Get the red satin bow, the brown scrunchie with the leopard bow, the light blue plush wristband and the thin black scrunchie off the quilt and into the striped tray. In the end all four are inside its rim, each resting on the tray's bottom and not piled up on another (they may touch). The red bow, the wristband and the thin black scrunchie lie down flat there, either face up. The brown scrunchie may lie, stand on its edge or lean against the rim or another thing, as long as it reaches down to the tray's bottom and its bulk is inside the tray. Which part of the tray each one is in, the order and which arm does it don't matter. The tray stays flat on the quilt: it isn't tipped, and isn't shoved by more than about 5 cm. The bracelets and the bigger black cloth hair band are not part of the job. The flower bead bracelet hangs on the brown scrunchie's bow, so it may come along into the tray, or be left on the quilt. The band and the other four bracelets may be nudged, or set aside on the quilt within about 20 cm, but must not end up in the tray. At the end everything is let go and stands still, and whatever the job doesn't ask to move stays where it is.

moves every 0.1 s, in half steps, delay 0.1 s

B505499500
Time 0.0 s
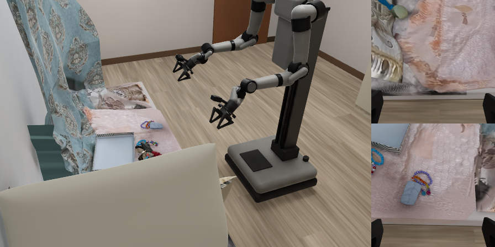C535 R485728705424564486466479592088e599678736 L533727570433563460469524592089e640678622

L501504504 B510498500
L501504504 B515498500
L501504503 B518497500
B519497500
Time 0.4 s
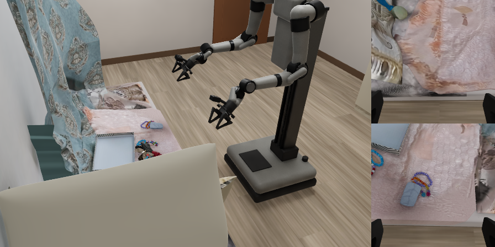C535 R482728704424564486466479592088e597678736 L531727570433563460469524592089e638678621

B519497500
B519497500
B519496500
B519496500
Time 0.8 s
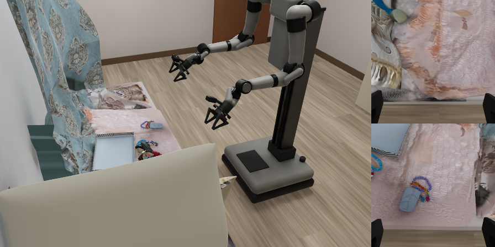C535 R477728703424564486466479592088e592678735 L526727569433563460469524592089e633678620

B519496500
B519497500
B520497500
B520497500
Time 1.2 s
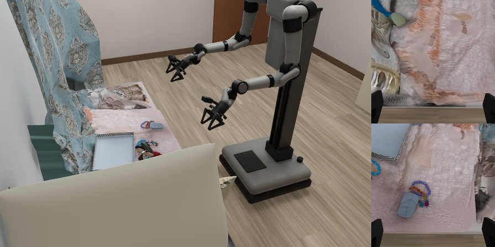C535 R472728703424564486466479592088e587678734 L521727568433563460469524592089e629678619

B520496500
B519496500
B519496500
B519497500
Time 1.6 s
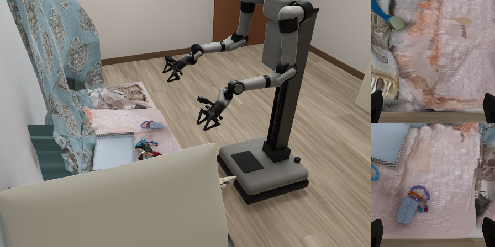C535 R468728702424564486466479592088e582678733 L516727567433563460469524592089e624678618

B519497500
B519497500
B519496500
B519496500
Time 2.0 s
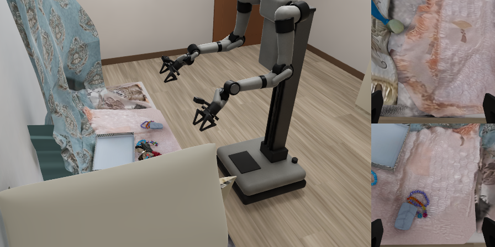C535 R463728701424564486466479592088e577678732 L511727566433563460469524592089e619678617

B519496500
B519497500
B519497500
B519497500
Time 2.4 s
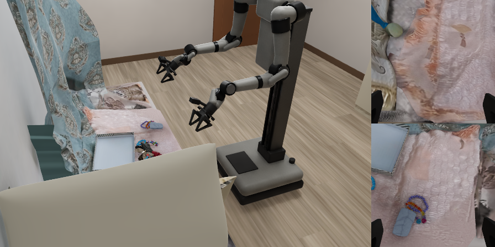C535 R458728700424564486466479592088e573678731 L507727565433563460469524592089e614678617

B519497500
B520496500
B520496500
B520496500
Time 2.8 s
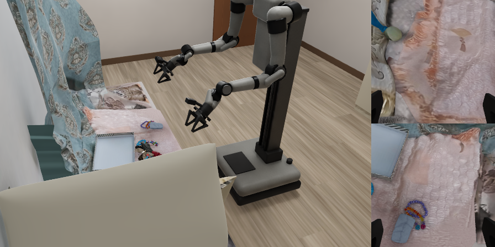C535 R453728699424564486466479592088e568678730 L502727564433563460469524592089e609678616

B519497500
B519497500
B519497500
B519496500
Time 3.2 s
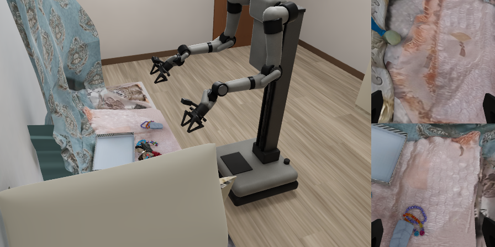C535 R448728698424564486466479592088e562678729 L496727563433563460469524592089e604678614

B519496500
B519496500
B519497500
B519497500
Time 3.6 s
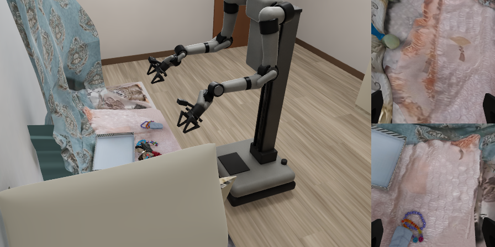C535 R444728697424564486466479592088e558678728 L492727562433563460469524592089e600678614

B519497500
B519497500
B519496500
B519496500
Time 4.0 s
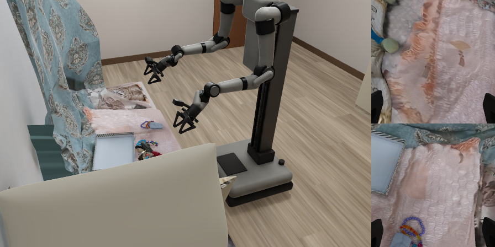C535 R439728696424564486466479592088e553678727 L487727561433563460469524592089e595678613

B519496500
B520497500
B520497500
B520497500
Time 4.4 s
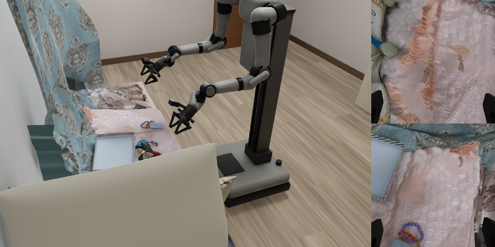C535 R434728695424564486466479592088e549678726 L482727560433563460469524592089e590678612

B519496500
B519496500
B519496500
B519497500
